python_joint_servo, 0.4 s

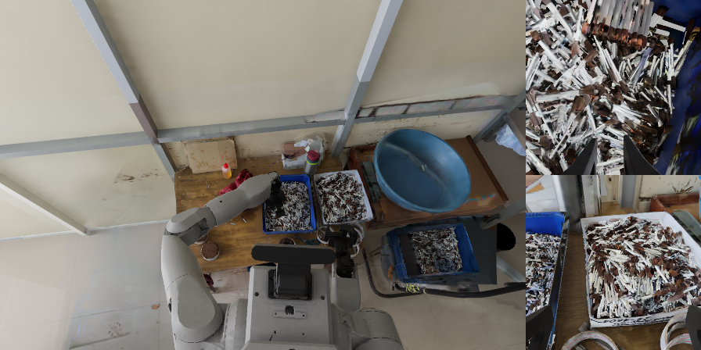R joints 31 -3 -4 126 -3 -25 -1, 443 -259 167, 93 -4 -36, -4 -100 2, 89. L joints 54 27 -78 -77 -21 -23 81, 551 21 74, -21 -8 -97, -32 95 -1, 19. Camera -17 54 1432, 49 2 -87, 5 -100 0
right.servo_j([0.546, -0.051, -0.064, 2.194, -0.054, -0.443, -0.014])
right.gripper.move(0.089)
left.servo_j([0.946, 0.464, -1.364, -1.348, -0.373, -0.400, 1.422])
left.gripper.move(0.019)

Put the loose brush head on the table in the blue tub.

right.servo_j([0.547, -0.049, -0.060, 2.190, -0.051, -0.439, -0.017])
left.servo_j([0.973, 0.652, -1.375, -1.578, -0.386, -0.216, 1.419])
left.gripper.move(0.020)
